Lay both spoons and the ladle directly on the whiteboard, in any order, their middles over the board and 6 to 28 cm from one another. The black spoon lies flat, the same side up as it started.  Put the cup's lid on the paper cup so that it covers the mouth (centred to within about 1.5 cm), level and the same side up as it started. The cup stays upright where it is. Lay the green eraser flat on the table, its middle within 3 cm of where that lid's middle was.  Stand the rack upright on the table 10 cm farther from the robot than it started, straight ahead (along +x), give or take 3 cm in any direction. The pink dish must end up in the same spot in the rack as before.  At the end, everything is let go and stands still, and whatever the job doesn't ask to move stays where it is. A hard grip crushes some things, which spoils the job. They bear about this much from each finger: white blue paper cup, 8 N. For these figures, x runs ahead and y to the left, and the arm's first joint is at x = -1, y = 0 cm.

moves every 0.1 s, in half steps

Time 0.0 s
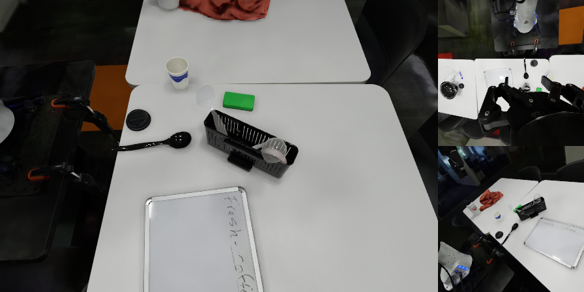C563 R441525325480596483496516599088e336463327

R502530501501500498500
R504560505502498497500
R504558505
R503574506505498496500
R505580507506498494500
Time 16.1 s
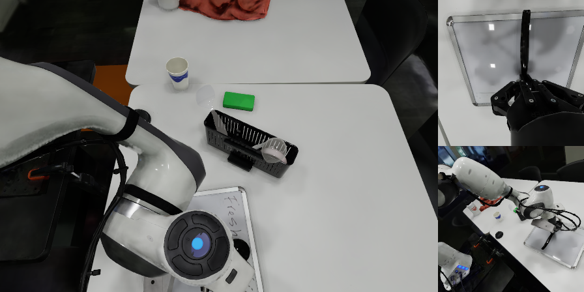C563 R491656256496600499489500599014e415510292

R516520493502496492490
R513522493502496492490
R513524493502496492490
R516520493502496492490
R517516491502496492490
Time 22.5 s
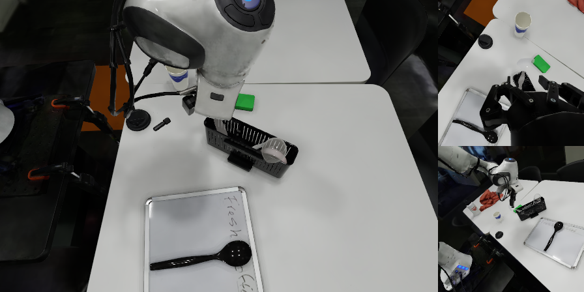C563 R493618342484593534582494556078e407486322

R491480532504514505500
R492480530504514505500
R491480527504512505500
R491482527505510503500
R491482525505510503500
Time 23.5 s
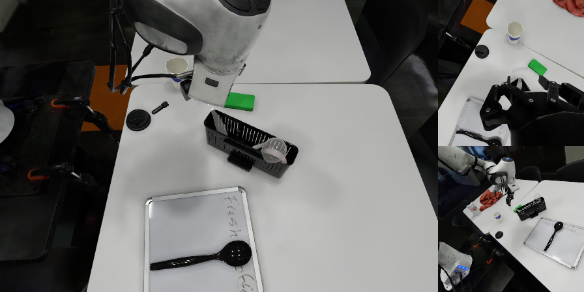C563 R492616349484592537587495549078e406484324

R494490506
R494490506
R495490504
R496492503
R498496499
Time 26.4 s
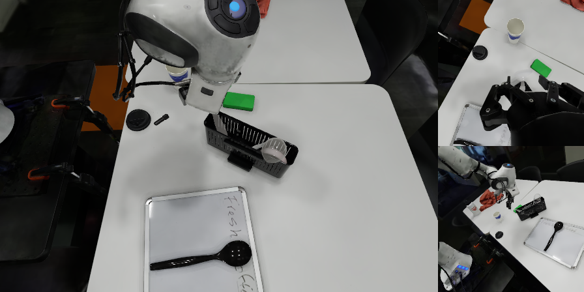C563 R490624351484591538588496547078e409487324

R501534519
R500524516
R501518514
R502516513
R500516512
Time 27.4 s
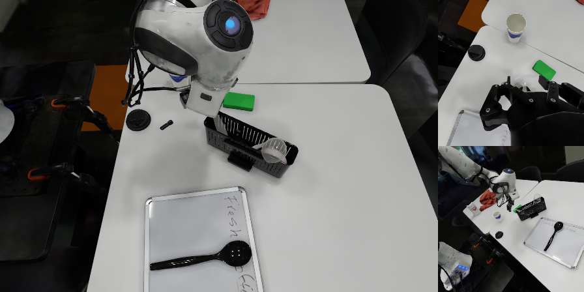C563 R489631354484591537588496547078e412491325

R503500506
R503500506
R503500504
R502502501500500500460
R501502498500502500460
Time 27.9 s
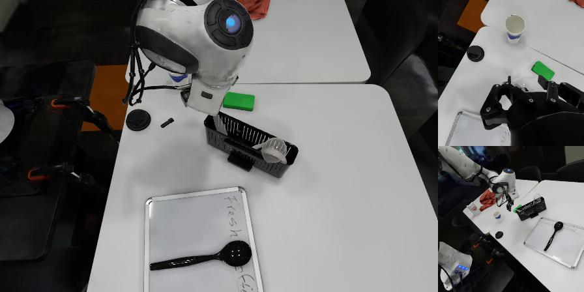C563 R490631355485591538588495547070e412491325

R500502496500502500460
R500502496500500500460
R499500497499500502460
R497500496499500502460
R499500497499500502460
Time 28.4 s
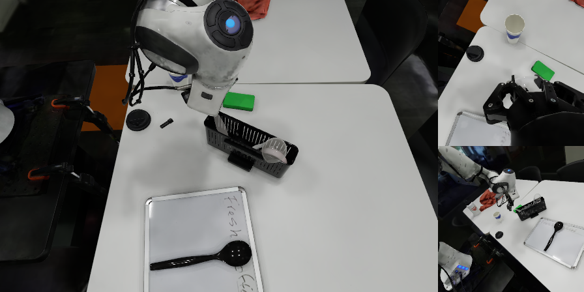C563 R490631355485591538588495547057e412491325

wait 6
R496500500
R496500500
R496500500
R496500500
R496500500
R496500500
R496500500
R496500500
hold
hold
hold
hold
R490470510
R484438521
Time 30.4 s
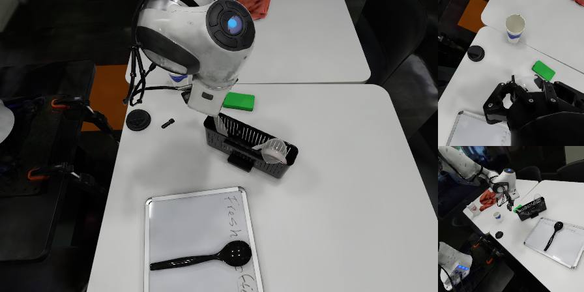C563 R490631355484591538588497547057e411490326

R474392534
R468354544
R462328543499498493490
R465364529498498492490
R459366520498496492490
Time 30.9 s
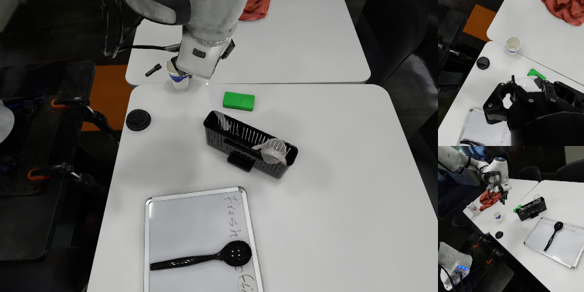C563 R486610362483591538588497547057e401480328

R465418480497490489490
R471458445496484486490
R480488418494480483490
R485502425497482485490
R493510423498480483490
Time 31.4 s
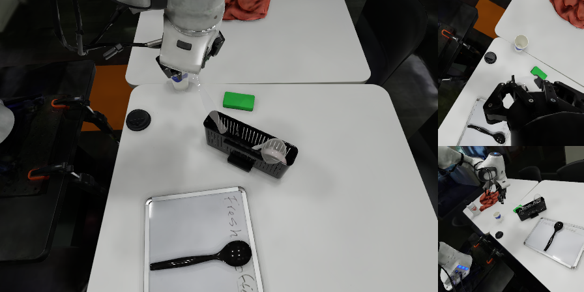C563 R481604352483593534584496553057e393475326

R499514421497478480490
R502516414495476476490
R506512428496480479490
R507514426496480479490
R506516423497478477490
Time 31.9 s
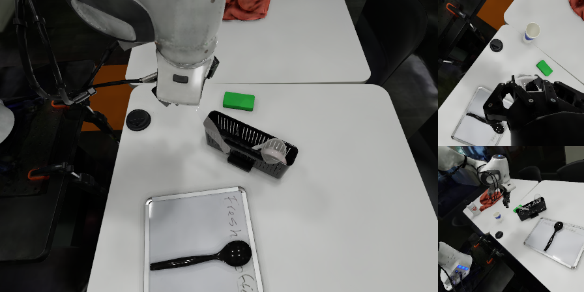C563 R480608338485594530578492562057e393475323

R509520415495476476490
R509516427496478479490
R508520424496478479490
R512522422496476479490
R512526413495476476490
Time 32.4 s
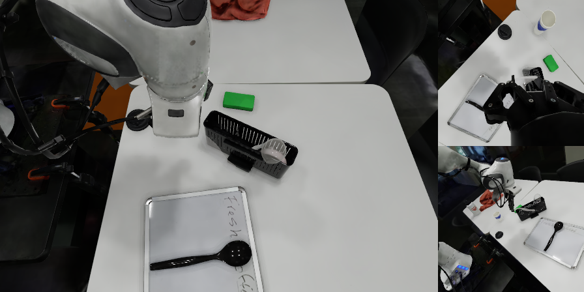C563 R479612323489596526570489571057e393475320

R512522426496478479490
R512524422496478479490
R513524420494476478490
R513526411492474477490
R513522425493478480490
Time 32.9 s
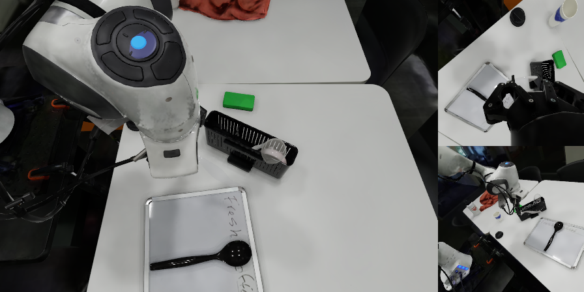C563 R479618308494597523561486578057e395477316

R512522422495478481490
R513524420493478480490
R514526409492476477490
R515522424493478480490
R513522420493478480490
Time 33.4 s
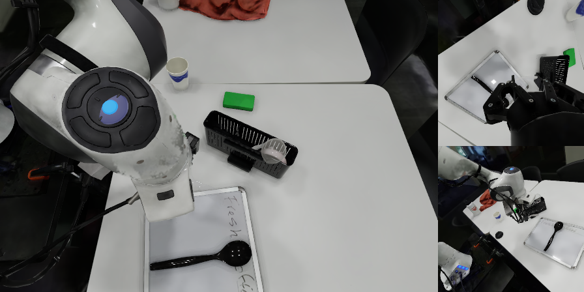C563 R478623294498598520551484584057e396479311

R515524417493476480490
R518524407492474477490
R519520421493478480490
R521522418493478480490
R525522415493476480490
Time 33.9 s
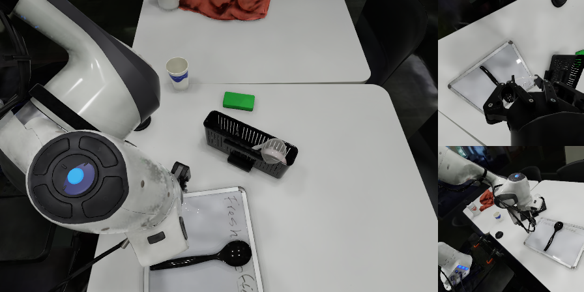C563 R476627280502598517540483590057e398482305

R527524407492474477490
R528520422493478480490
R526522421493480480490
R528524417494478478490
R528524410492476477490
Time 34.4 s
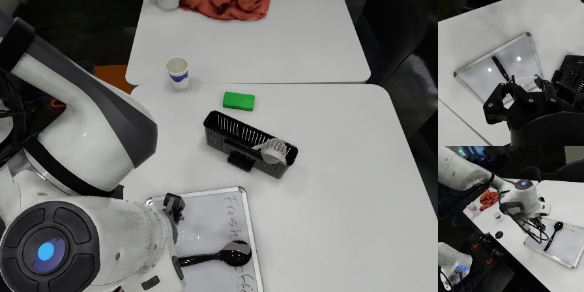C563 R476632265507599515529484594057e399486298

R528520422494480478490
R528522417494480478490
R529522415492478477490
R530524407492476477490
R529520420491480479490
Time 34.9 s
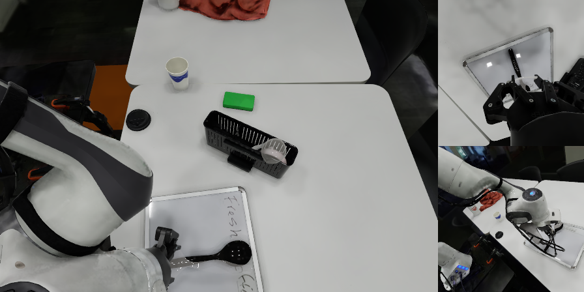C563 R475637251512598514517484597057e399491289

R529520415492480477490
R528522413492478477490
R529524404490476476490
R528520414491480479490
R529534420491482479490
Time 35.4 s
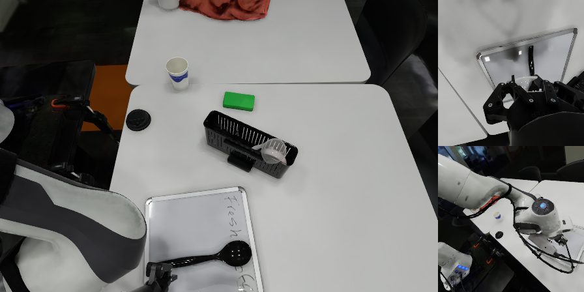C563 R475643237518598513505485599057e398498280

R529544429490484481490
R530550434492484482490
R529540448493488484490
R531538462492490486490
R532532472491494488490
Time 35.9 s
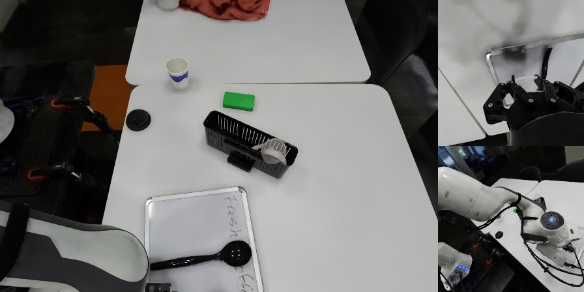C563 R475652230521597514499486599057e398506273

R530528480492494489490
R529524482492494489490
R527518481492496489490
R525514480492496489490
R522510481492496489490
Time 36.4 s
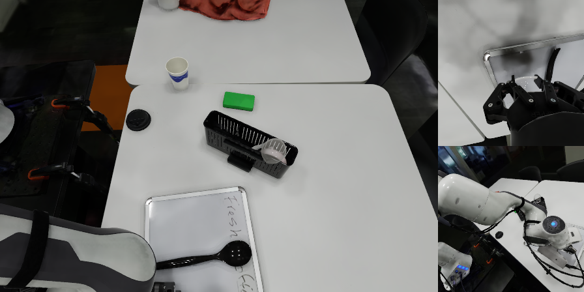C563 R476657230521597514498486599057e399511271

R522510481492496489490
R522510481492496489490
R520510481492496491490
R520508481493496492490
R519504483493496492490
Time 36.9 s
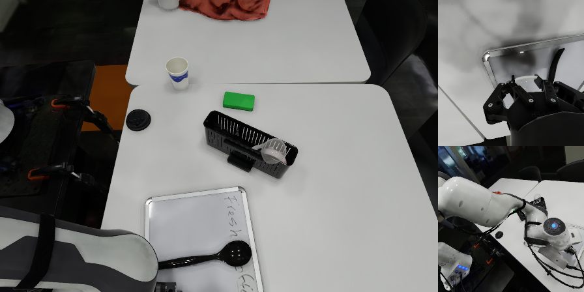C563 R476659230522597514498486599057e400513271

R519502483493496492490
R519500483493496492490
R519498483493496492490
R518498485493496492490
R515498486493498492521
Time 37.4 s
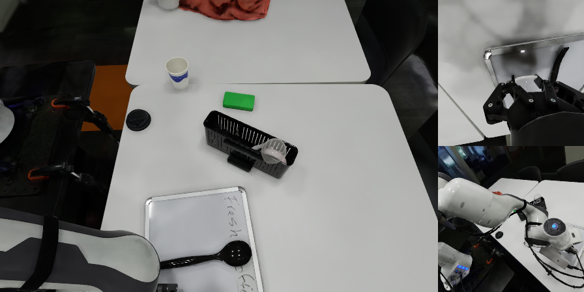C563 R477660229523597512497488599057e400514270

R510496490497498494521
R506496494497500496521
R502496497499500497514
R500496500
R501498503
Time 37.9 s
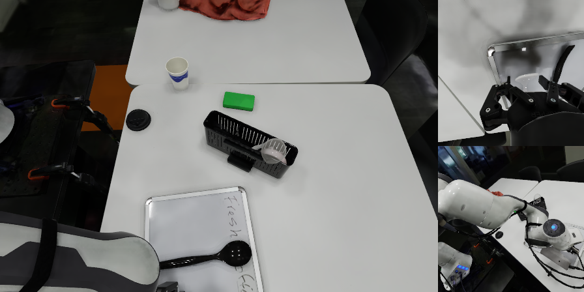C563 R479660227525596511496490599078e399514269

R500498504
R498498503
R498498503
hold
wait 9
R494464499
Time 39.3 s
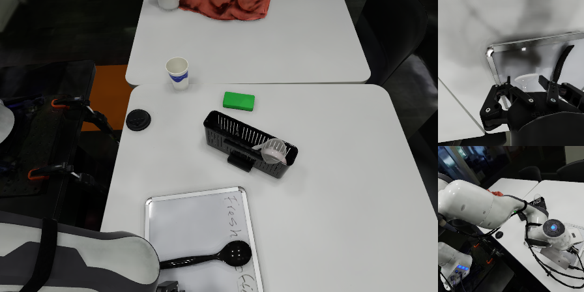C563 R479660228526596511496489599078e399513270

R490432497
R500396516497510501500
R510374540496520500500
R520388566496530500500
R528412585493536501500
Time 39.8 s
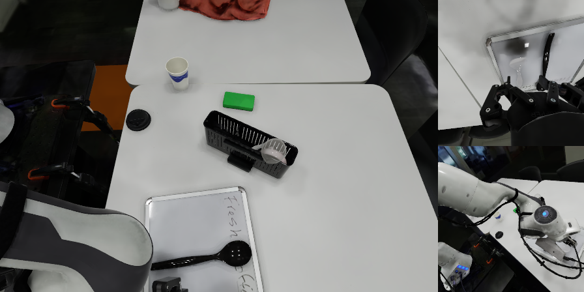C563 R482643231529596506504492600078e398502277

R531438588492538502500
R530454586490540501500
R532458578490542501500
R533458571489542499500
R534454570489542499500
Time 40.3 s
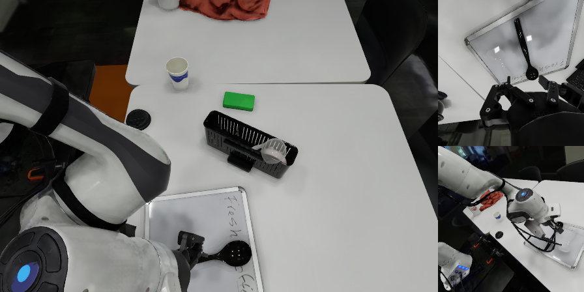C563 R490634247530595494526498597078e404493294

R537452569490542497500
R539452570490540497500
R540452571490540497500
R543454570490540497500
R545454571490540497500
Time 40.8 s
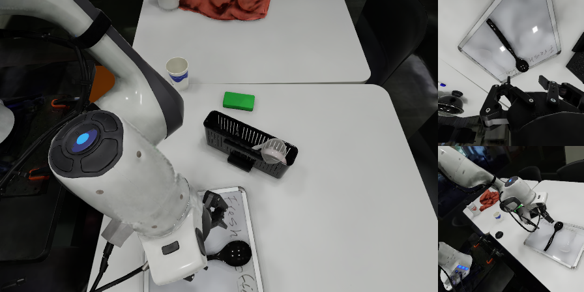C563 R498626261529594481548503588078e409490316

R545456571490540497500
R544458573492540498500
R545464571491540500500
R549466569491540500500
R552468566488540500500
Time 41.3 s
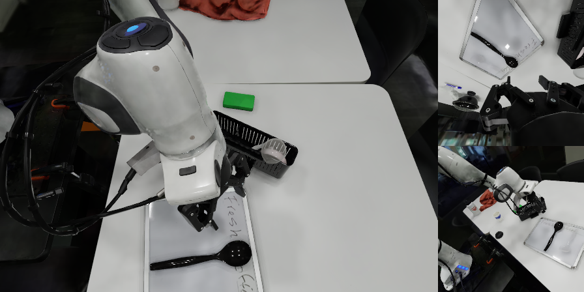C563 R505617276526592470567505574078e409490339

R559468563487540499500
R563466563484540500500
R566464562484538500500
R567462561481538501500
R567460561481538501500
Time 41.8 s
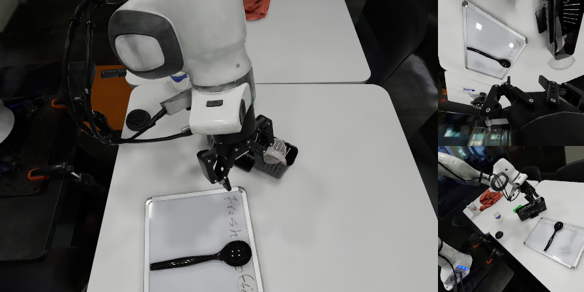C563 R513610290520590462583506556078e408496358

R565458560481538501500
R564458561479538500500
R566458562479540500500
R565458564478540502500
R564460566477538501500
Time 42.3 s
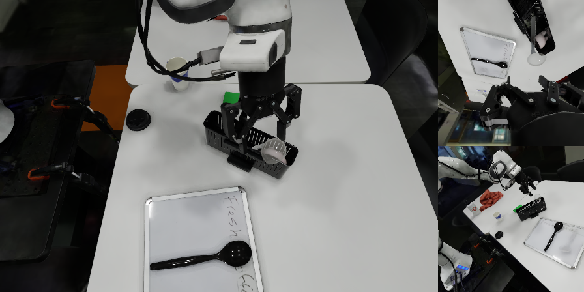C563 R522603304511588454594507535078e408504368

R566474567477538501500
R562490565477538501500
R557502557477534501500
R549508539478528502500
R538520519481520501500
